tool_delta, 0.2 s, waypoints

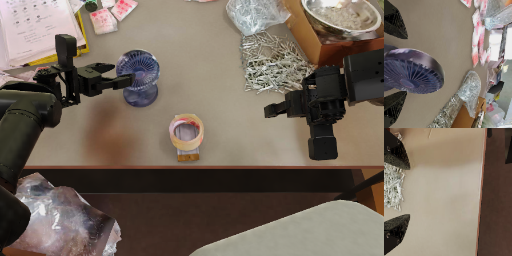R 253 693 395, -2 94 34, -100 0 -8, 77. L -201 714 559, 59 48 65, 80 -24 -55, 88. Camera 815, 0 89 45, 100 0 0

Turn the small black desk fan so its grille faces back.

R500500500500500500499 L500500504500500500499
